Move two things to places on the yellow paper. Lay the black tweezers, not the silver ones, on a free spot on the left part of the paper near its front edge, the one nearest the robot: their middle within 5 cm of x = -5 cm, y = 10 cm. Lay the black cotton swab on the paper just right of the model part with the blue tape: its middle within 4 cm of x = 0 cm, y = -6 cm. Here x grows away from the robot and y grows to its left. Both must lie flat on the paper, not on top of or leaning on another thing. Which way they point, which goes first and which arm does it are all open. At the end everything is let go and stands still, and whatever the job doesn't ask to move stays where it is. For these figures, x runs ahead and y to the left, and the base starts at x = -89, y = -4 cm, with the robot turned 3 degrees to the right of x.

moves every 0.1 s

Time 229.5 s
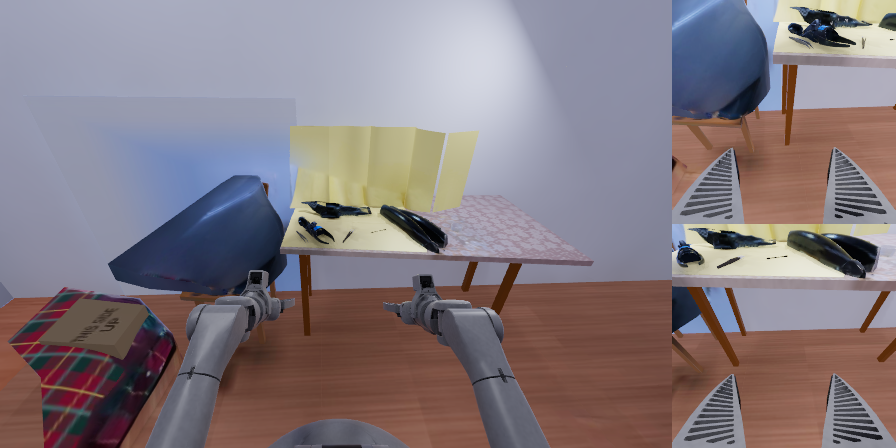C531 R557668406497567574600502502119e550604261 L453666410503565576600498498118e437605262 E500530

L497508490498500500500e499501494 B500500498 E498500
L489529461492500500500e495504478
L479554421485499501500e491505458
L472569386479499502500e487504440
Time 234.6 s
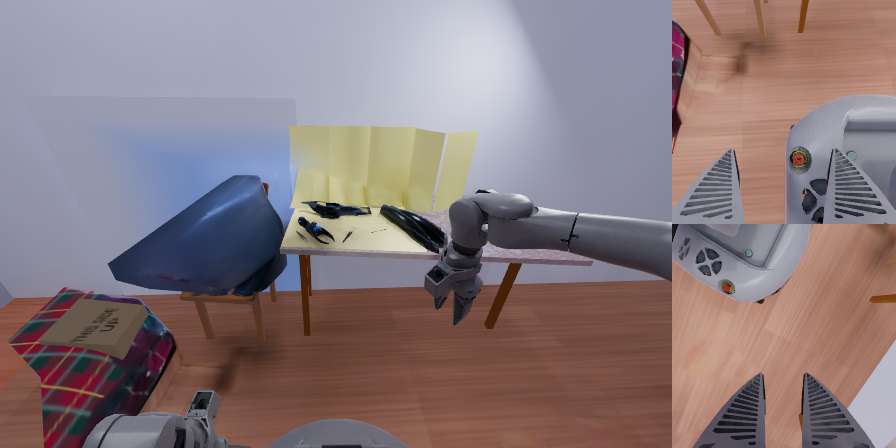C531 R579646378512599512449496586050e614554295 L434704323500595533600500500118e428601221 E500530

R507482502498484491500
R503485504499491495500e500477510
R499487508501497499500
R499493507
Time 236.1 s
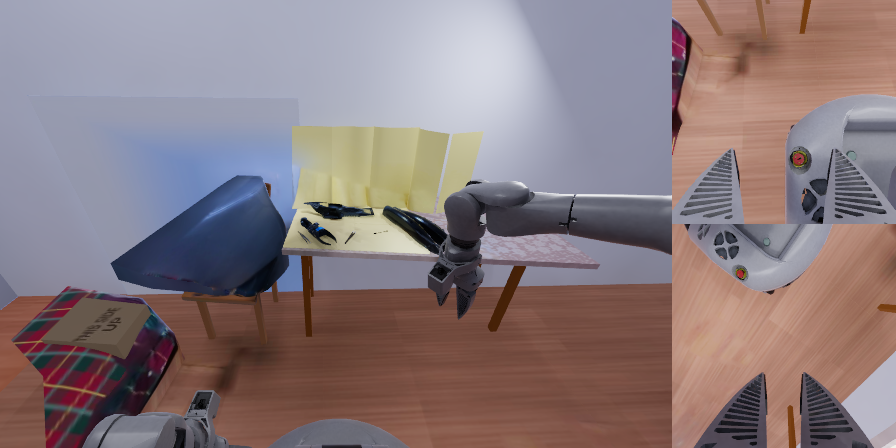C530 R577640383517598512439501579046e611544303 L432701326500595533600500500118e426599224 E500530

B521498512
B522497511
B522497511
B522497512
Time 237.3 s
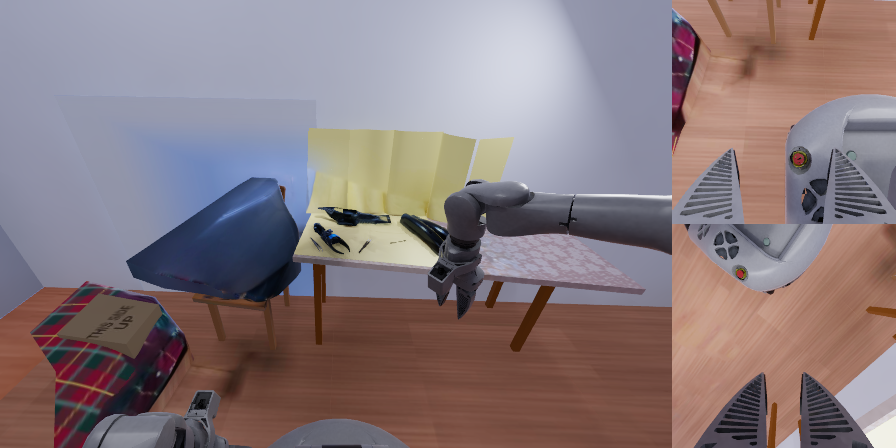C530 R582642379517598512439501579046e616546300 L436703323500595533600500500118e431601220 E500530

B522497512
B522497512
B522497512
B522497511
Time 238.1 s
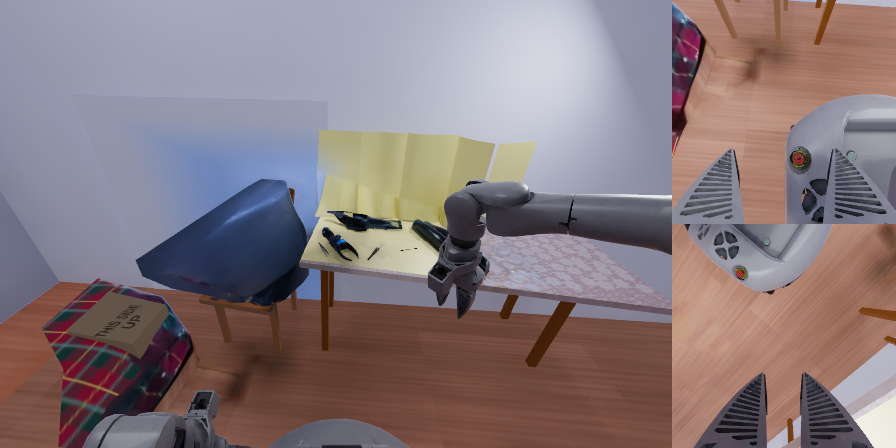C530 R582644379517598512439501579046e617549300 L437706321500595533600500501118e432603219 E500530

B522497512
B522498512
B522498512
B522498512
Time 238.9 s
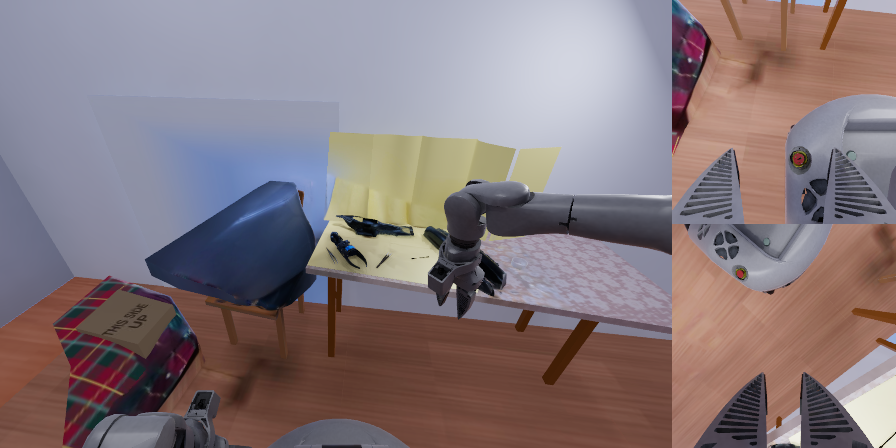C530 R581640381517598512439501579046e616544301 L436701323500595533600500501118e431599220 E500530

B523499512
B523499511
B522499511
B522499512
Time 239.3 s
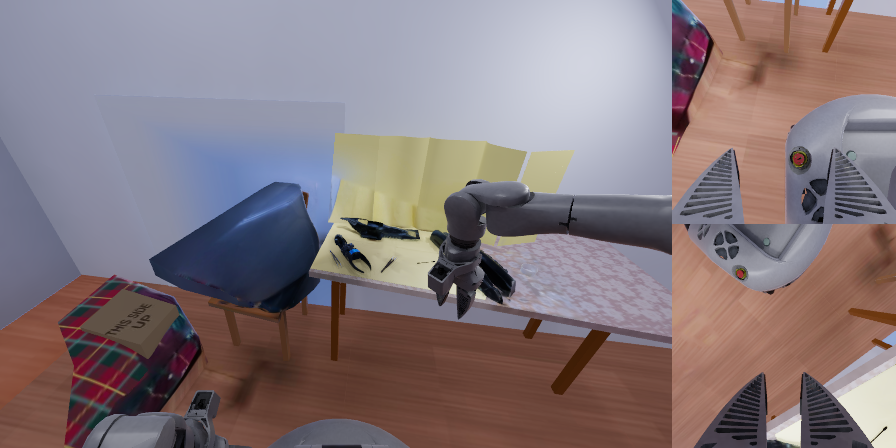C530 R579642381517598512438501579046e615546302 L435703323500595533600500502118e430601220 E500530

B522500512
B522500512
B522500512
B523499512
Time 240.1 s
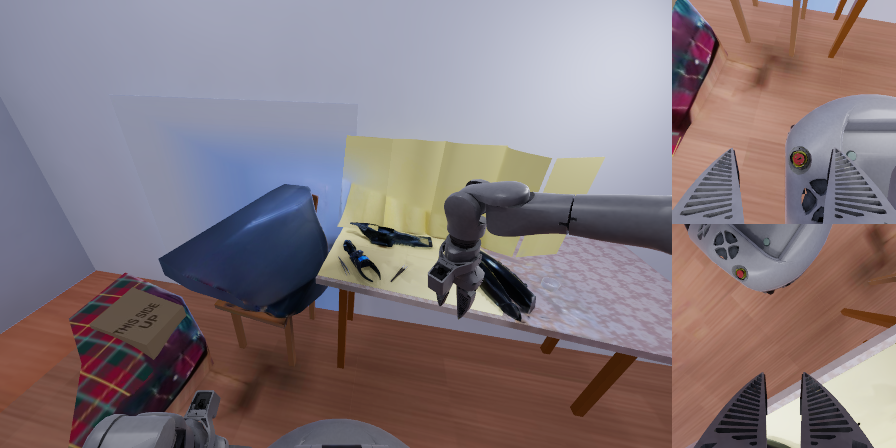C530 R579640378517598512439501579046e613544299 L433701322500595533600500500118e428599219 E500530

B522499512
B522499511
B522500511
B523500512
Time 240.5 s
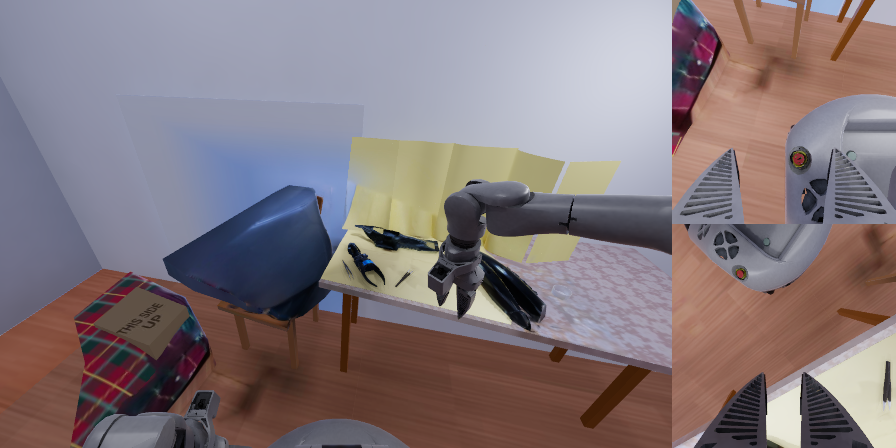C530 R581640382517598512438501579046e616544302 L436701323500595533600500502118e432599221 E500530

B523500512
B523499512
B523499512
B522499512
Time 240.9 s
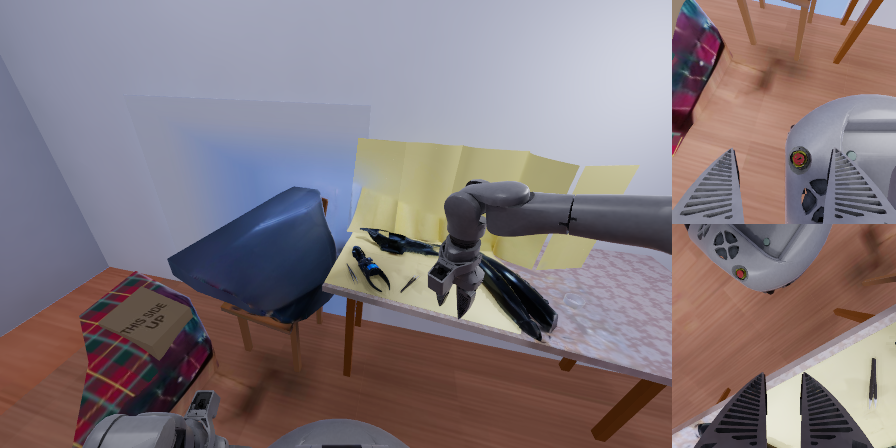C530 R580640382517598512439501579046e616545302 L436702324500595533600500501118e431599221 E500530

B522499512
B522499512
B523499512
B523499512
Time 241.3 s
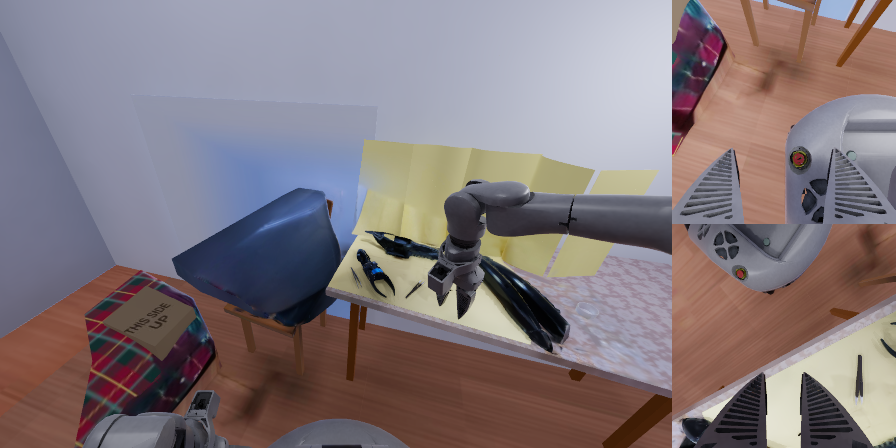C531 R578642381516598512438501579046e614547302 L434704322500595533600500502118e430601220 E500530

B523499512
B523499511
B523499511
B522499512
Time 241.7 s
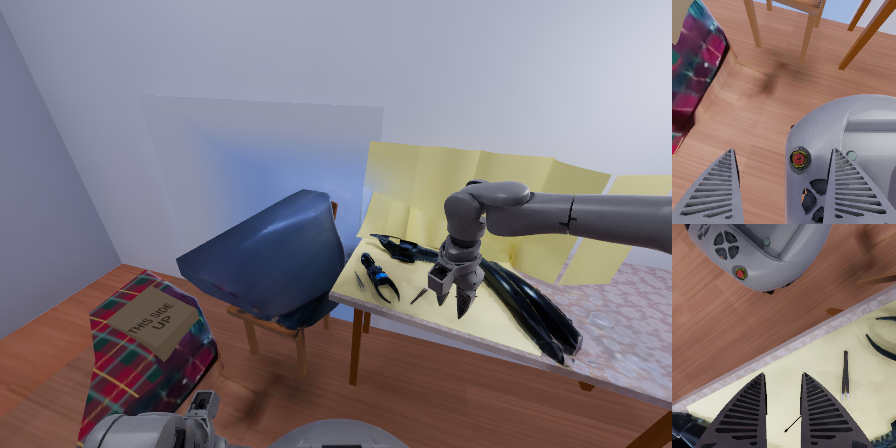C530 R584639380516598512438501579046e619543300 L439700321500595533600500502118e435598218 E500530

B522499512
B522499512
B522499512
B523499512
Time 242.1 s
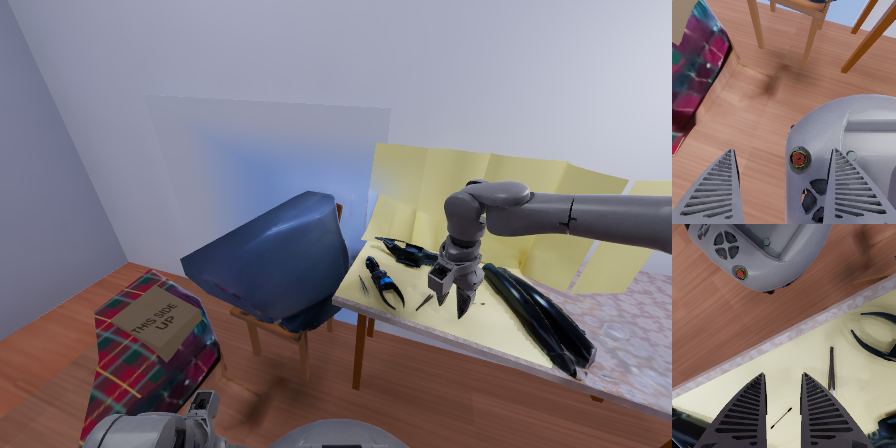C530 R578639380517598512439501579046e613544301 L433701323500595533600500501118e428599221 E500530

B523499512
B523499512
B523499512
B523499512
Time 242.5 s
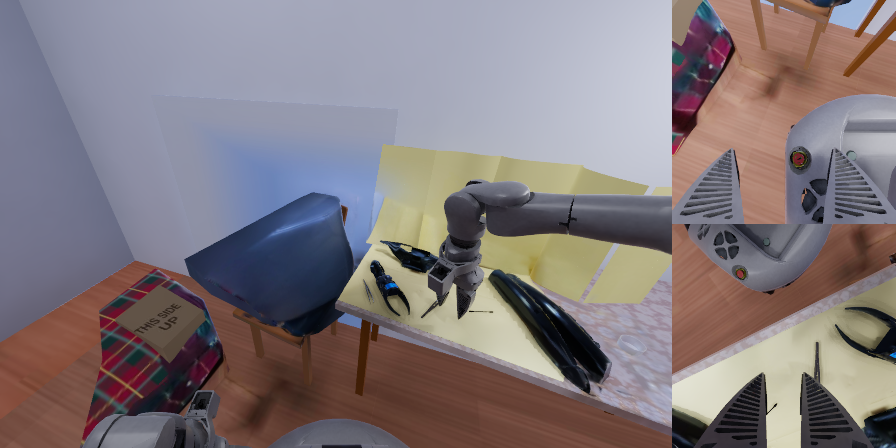C530 R579645383516598512438501579046e615549304 L435706325500595533600500502118e431604222 E500530

B523499512
B522499512
B522499511
B522499511
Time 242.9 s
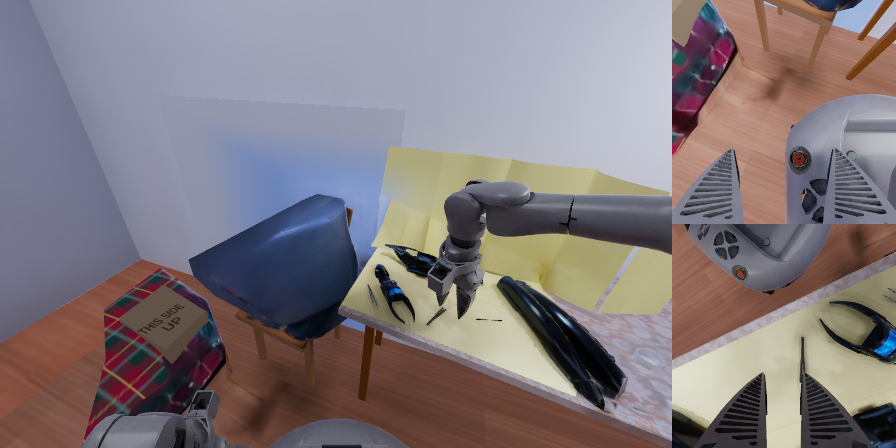C530 R579640381517598512439501579046e614545301 L434702323500595533600500501118e429599221 E500530

B523499512
B523499512
B523499512
B523499512
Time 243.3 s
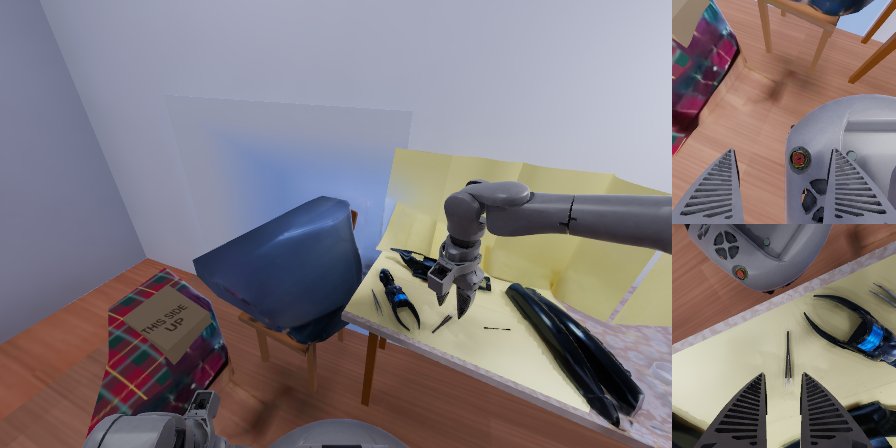C530 R582639381517598512439501580046e617544301 L437701325500595533600500500118e431599222 E500530

B523499512
B518499508
B513500505
B508500502
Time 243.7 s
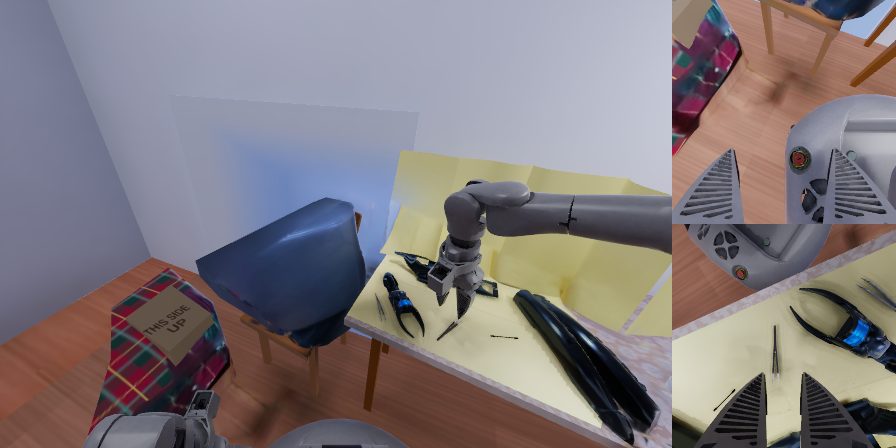C530 R581645380517598512439501579046e616549301 L436706323500595533600500501118e431604220 E500530

hold
hold
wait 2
R500502499500500500487
R501504498500501500487
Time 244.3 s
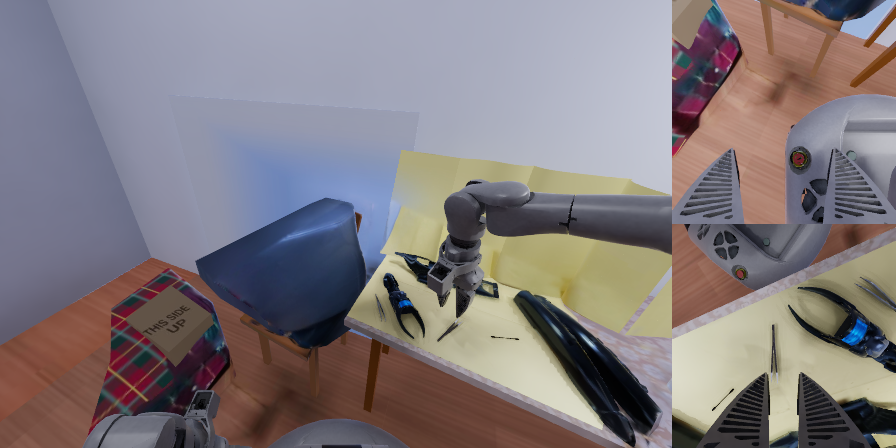C530 R577642381517598512439500580035e611546301 L431704324500595533600500500118e426601222 E500530

R501505497500501500495
R501506496e502488501
R501506496e502485502
R499495506
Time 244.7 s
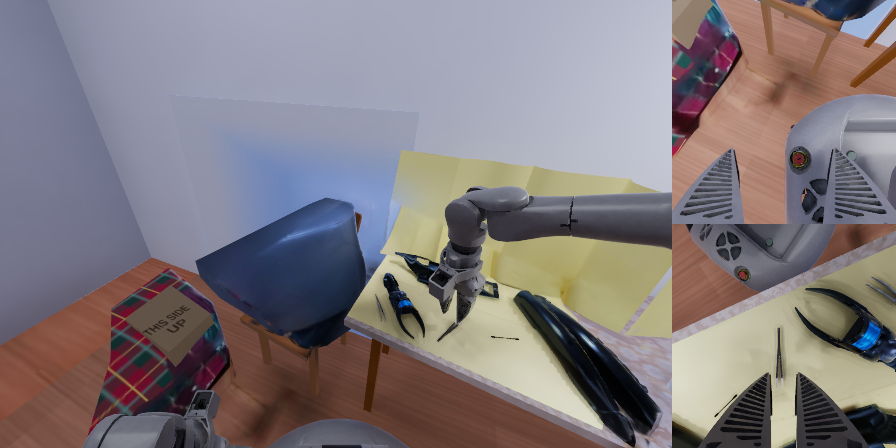C530 R577645379517598511440501580032e612544301 L431704324500595533600500500118e426601222 E500530

R498499503
R499503498
R500504498e501488502
R501505497e501486503
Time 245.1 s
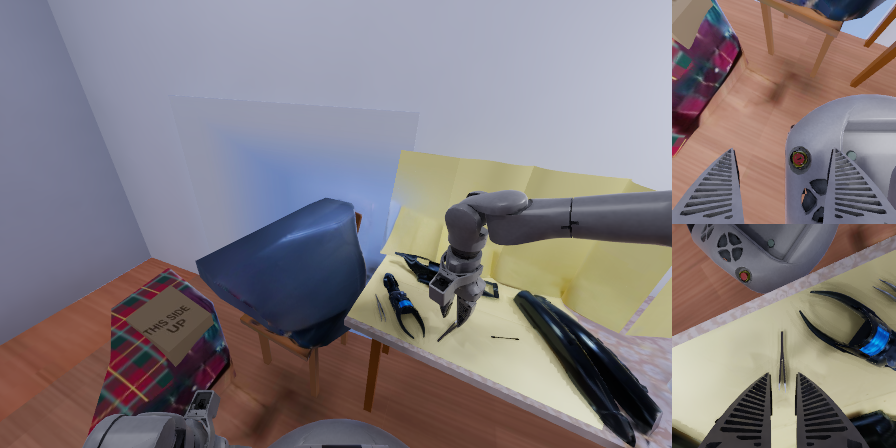C530 R577647377517598511440502580032e612542301 L431704324500595533600500500118e426601222 E500530

R499496506
R499499503
R499504498
R500505497e500490502
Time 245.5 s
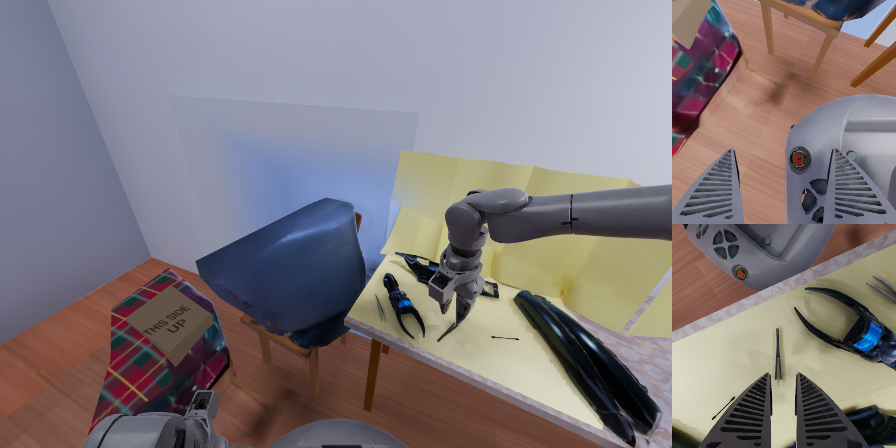C530 R578648377517598511440501580032e612540302 L431704324500595533600500500118e426601222 E500530

R500506496e500488502
R498497504
R499500502
R500503498
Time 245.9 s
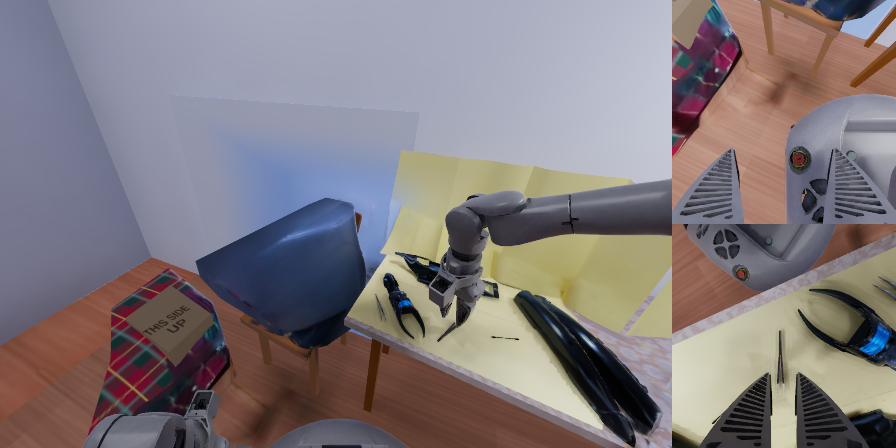C530 R577648377517598512440500580032e612537302 L431704324500595533600500500118e426601222 E500530

R500505498
R501505497e499492502
R501506497e499490503
R499499504
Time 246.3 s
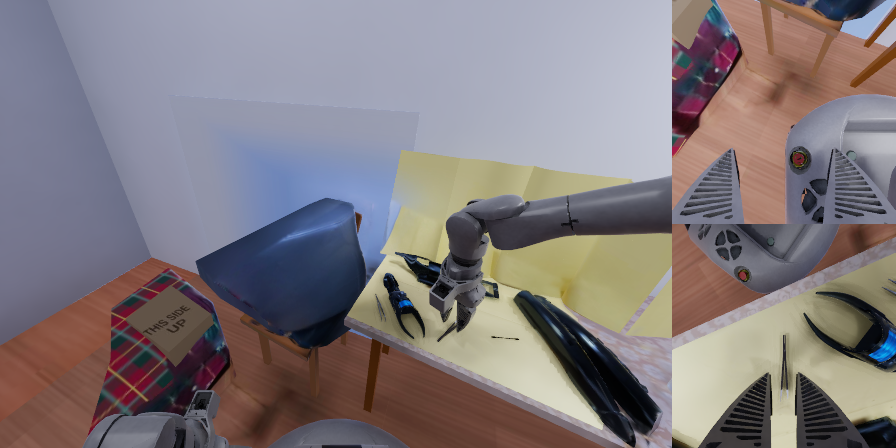C530 R578651376517598512440501580032e612535303 L431704324500595533600500500118e426601222 E500530

R500502503
R501504500
R501505499
R501507498
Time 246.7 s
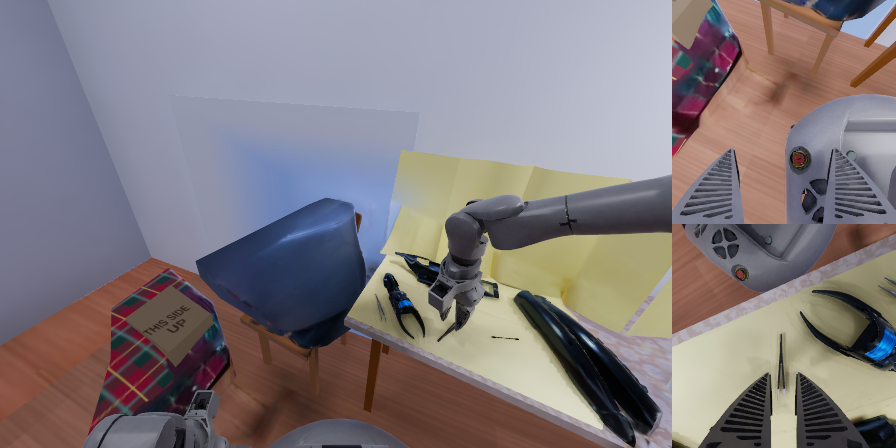C530 R577651377516598512440500580032e611535303 L431704324500595533600500500118e426601222 E500530

R502507498e498494503
R502507498e498493504
R500500505
R500501503
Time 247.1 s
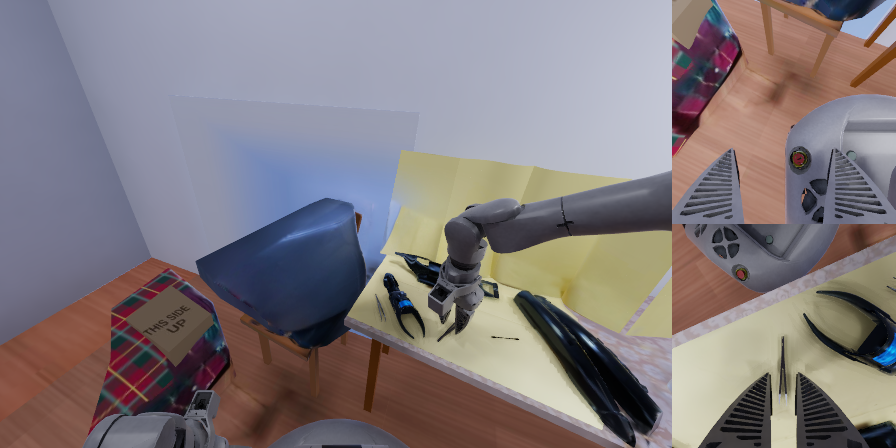C530 R577653376517598512439500580032e611534304 L431704324500595533600500500118e426601222 E500530

R501503501
R501504500
R501506498
R501507497
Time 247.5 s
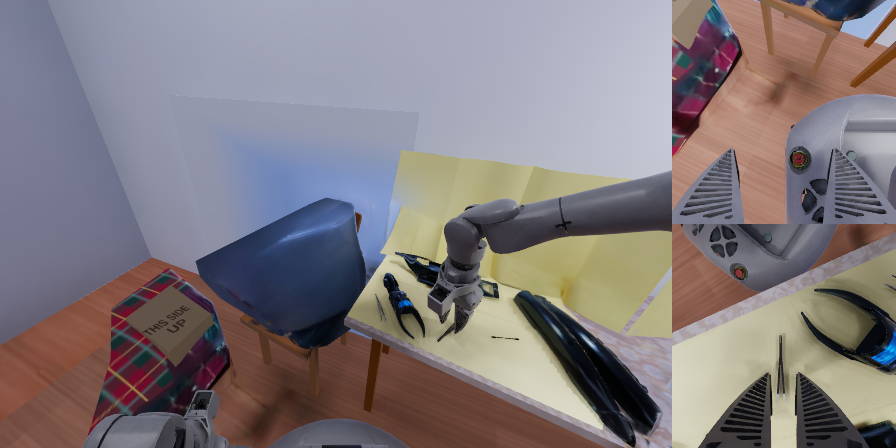C530 R577654377516598512440500580032e610534304 L431704324500595533600500500118e426601222 E500530

R501507498
R501506498
R501506498e498497502
R501507498e498497503
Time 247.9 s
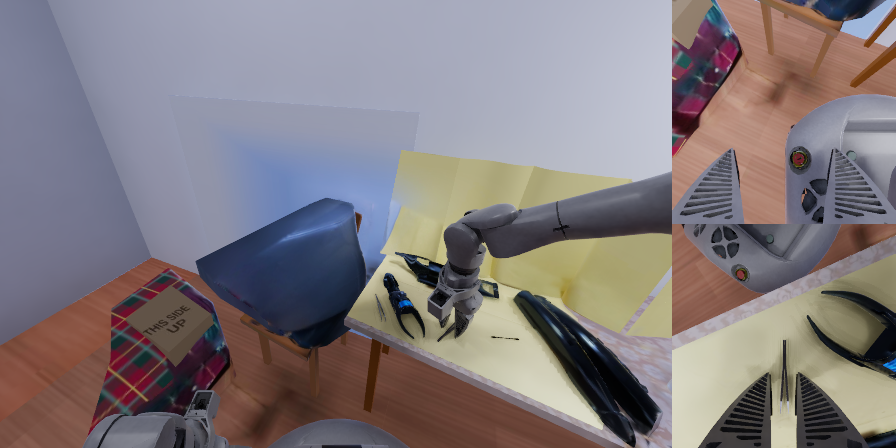C530 R578656376517598511440501580032e610534305 L431704324500595533600500500118e426601222 E500530

R500502503
R500500500
R500500500
hold
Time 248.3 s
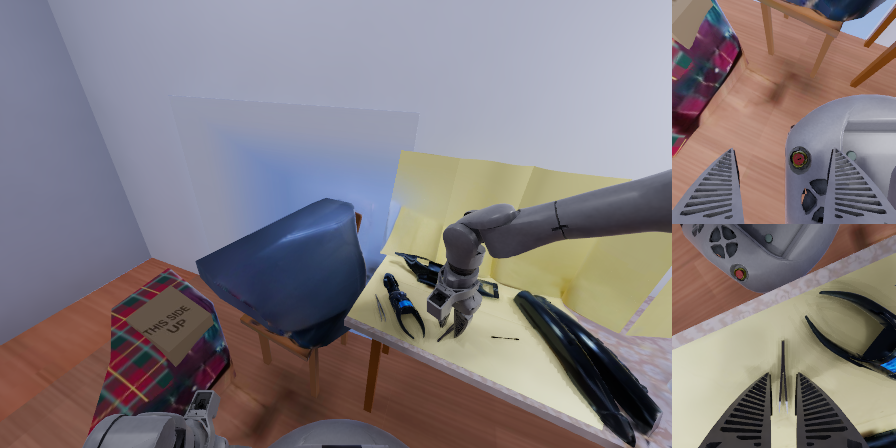C530 R577656376516598512440500580032e610534305 L431704324500595533600500500118e426601222 E500530

hold
hold
hold
R501501500500500500487
R500501500500500500487
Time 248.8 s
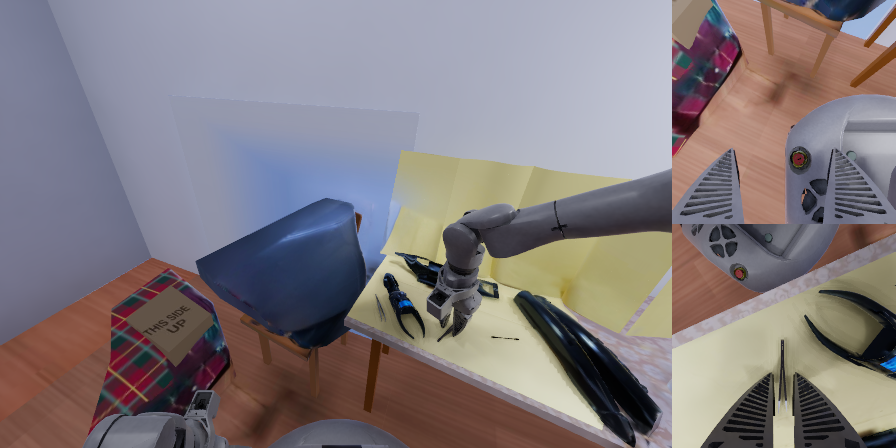C530 R577656376517598512440500580021e610534305 L431704324500595533600500500118e426601222 E500530

R500501500500500500484
R500502500500500500492
R500502500500500500488
R500502499500500500493
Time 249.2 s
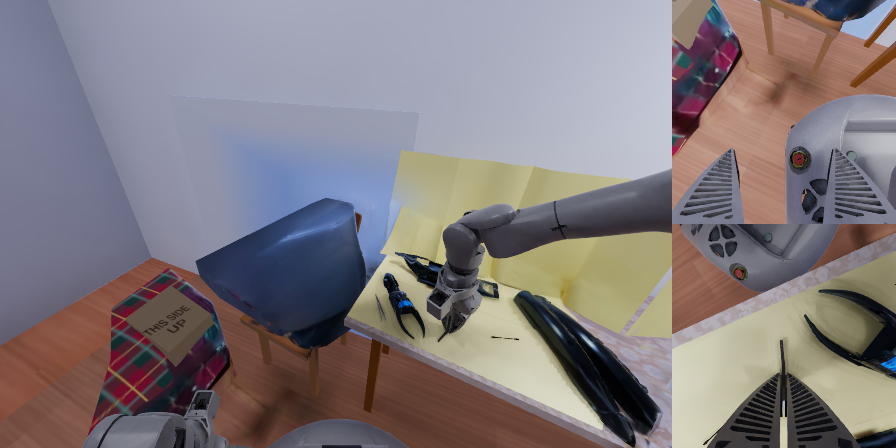C530 R577657376517598512440500580004e610534305 L431704324500595533600500500118e426601222 E500530

hold
hold
R499497499
R500492499
R500480500
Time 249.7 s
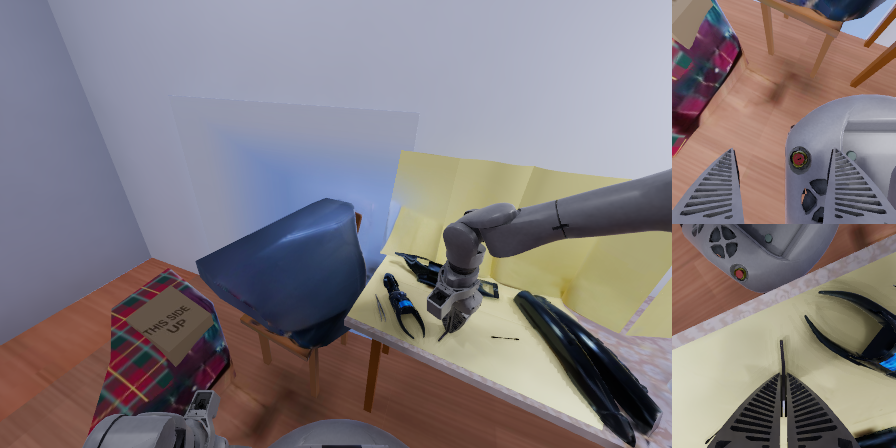C530 R578655376517598512440500580004e610533305 L431704324500595533600500500118e426601222 E500530

R500469501
R499459501
R498452502
R498468503e503480498
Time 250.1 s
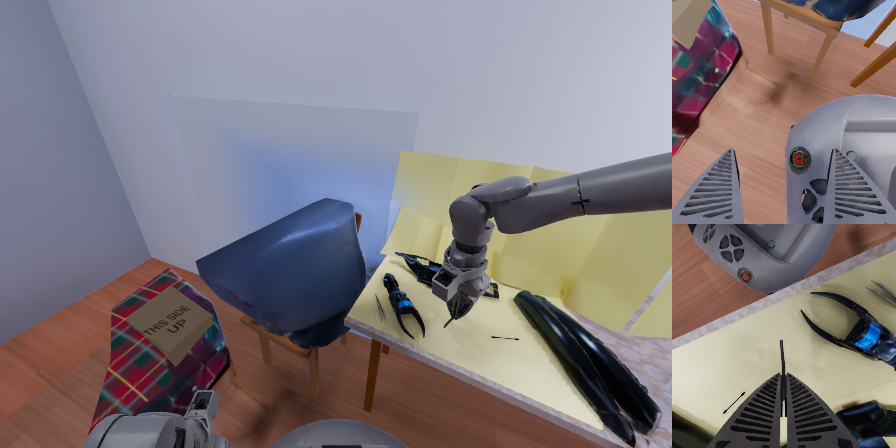C530 R578641376517598512441501580004e612527303 L431704324500595533600500500118e426601222 E500530

R498487503e500488500
R498496502
R497497501
R498498500
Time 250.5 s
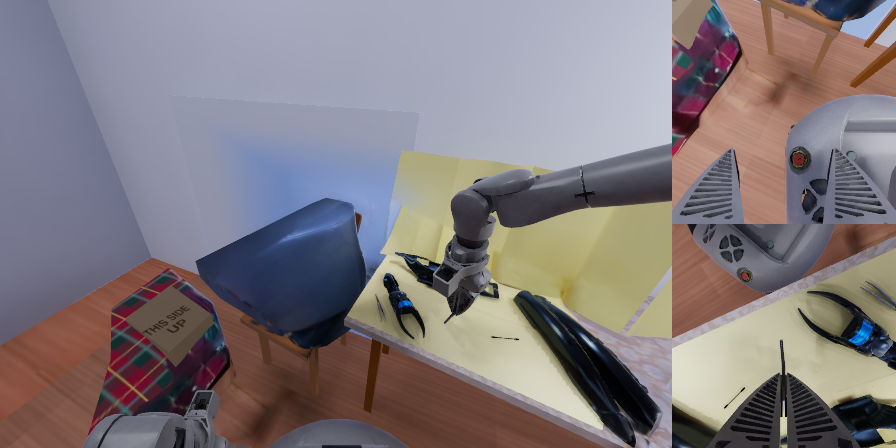C530 R578639376517598512440500580004e612524303 L431704324500595533600500500118e426601222 E500530

R498499500
hold
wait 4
R495500502
R489499504
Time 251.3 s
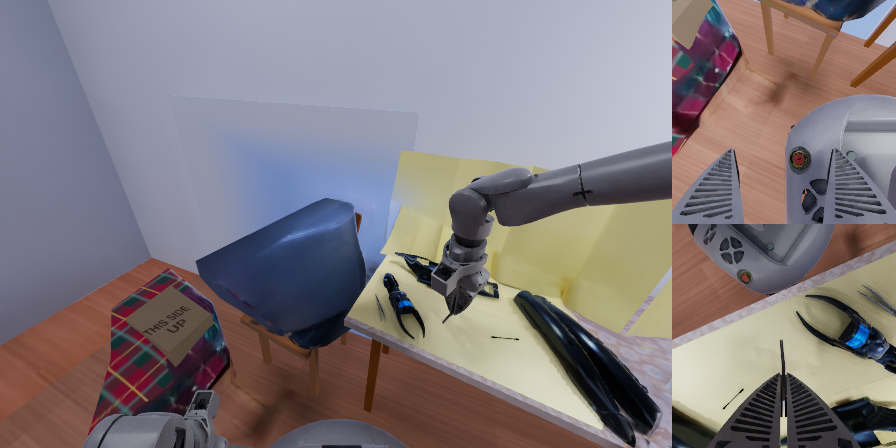C530 R576638377516598512439500580004e611524304 L431704324500595533600500500118e426601222 E500530

R487498507
R491500505
R492501504e489493510
R490500505e488492511
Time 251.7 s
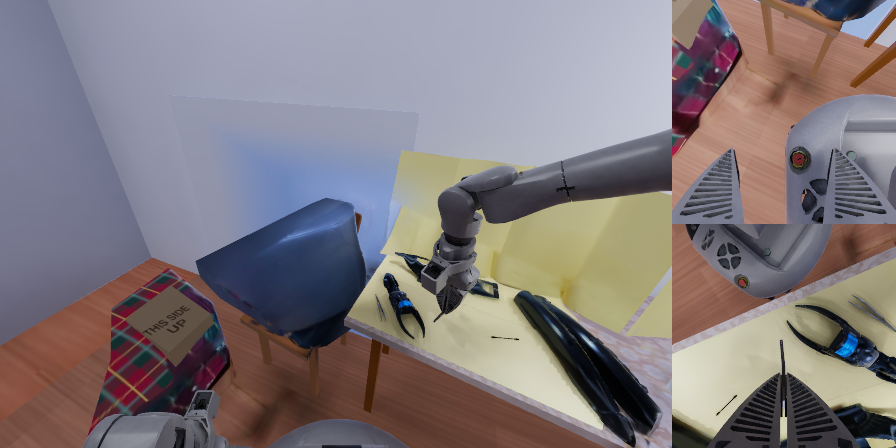C530 R571639378516598511439501580004e608523307 L431704324500595533600500500118e426601222 E500530

R488496511
R487497510
R488499508
R488500506
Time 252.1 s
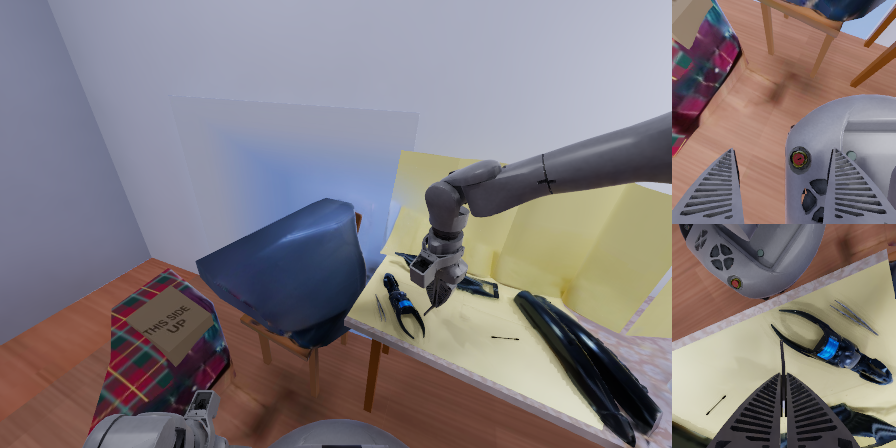C530 R565637381516598512439500579004e604521311 L431704324500595533600500500118e426601222 E500530

R491501504e489495508
R491501504499498500497e490493507
R490498509500494500497
R488498509501493500497
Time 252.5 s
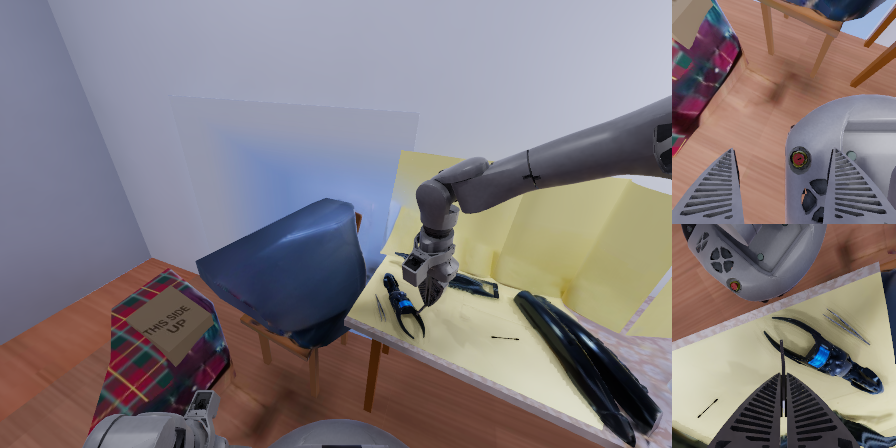C530 R561637382515598512436501577004e600520314 L431704324500595533600500500118e426601222 E500530

R488499508501493499497
R487499508501493499497
R491500506500495500497
R491501506500495500497
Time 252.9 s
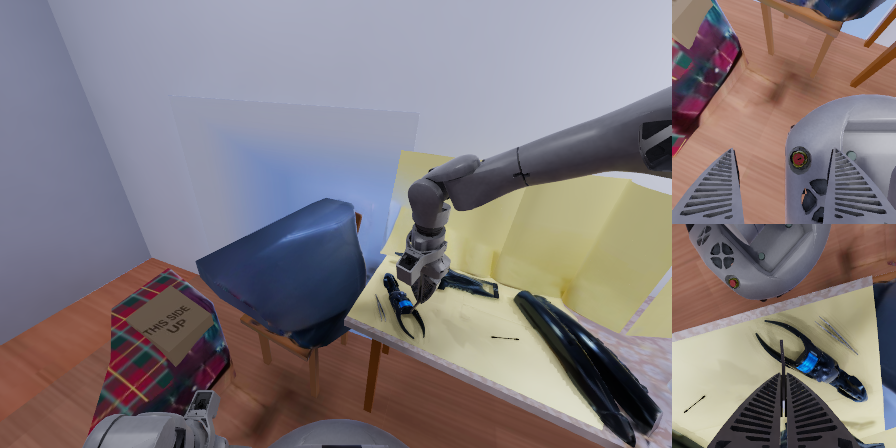C530 R556637385515598513430501571004e597520315 L431704324500595533600500500118e426601222 E500530

R489501507501494500497e490496506
R486501507501493500497e489495506
R486499508500493500497
R486499508500493500497
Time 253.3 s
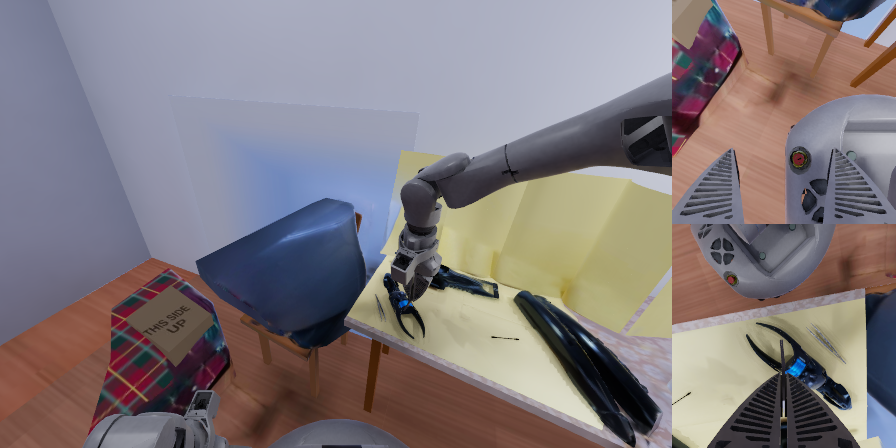C530 R551637387513598515423500564004e594518317 L431704324500595533600500500118e426601222 E500530

R491500506500495500497
R491501505500495500497
R489501507501494500497
R486502507501493500497
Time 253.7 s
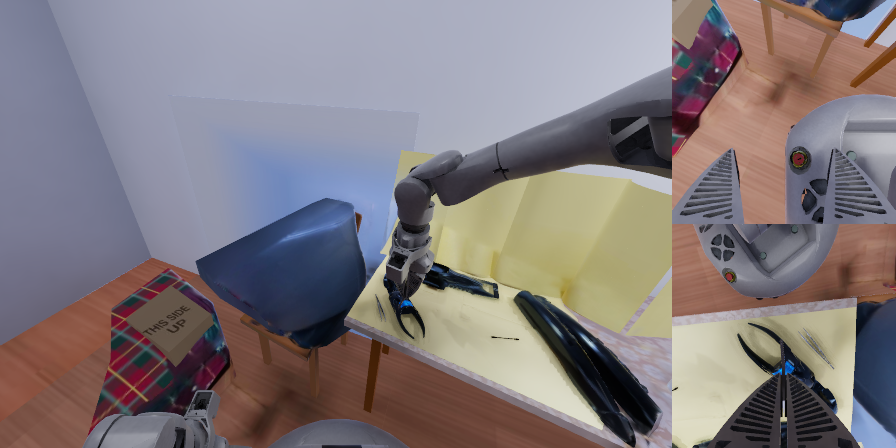C530 R546636389512598516418500558004e591519319 L431704324500595533600500500118e426601222 E500530

R486502507500492499497
R486502507500492499497
R491502505500495500497
R491502505500495500497
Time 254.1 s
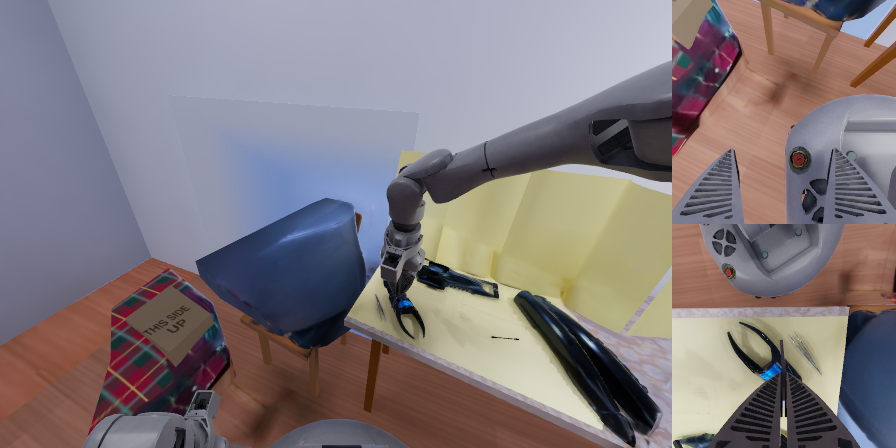C530 R542637391511598517414501550004e588520320 L431704324500595533600500500118e426601222 E500530

R488501507501494500497
R486501507501493500497
R486502507500493500497
R486502507500493500497
